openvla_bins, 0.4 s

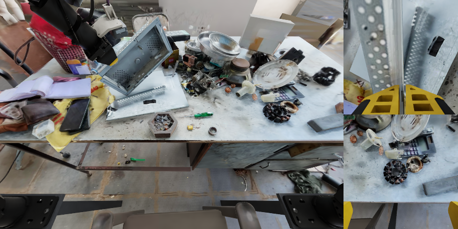R 475 -136 253, -1 8 100, 100 -1 1, 93. L -194 -184 406, 28 18 94, 60 74 -31, 2. Camera 440, 0 -58 -82

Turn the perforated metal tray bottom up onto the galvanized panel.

128 128 128 128 128 128 255 132 135 140 166 109 177 0
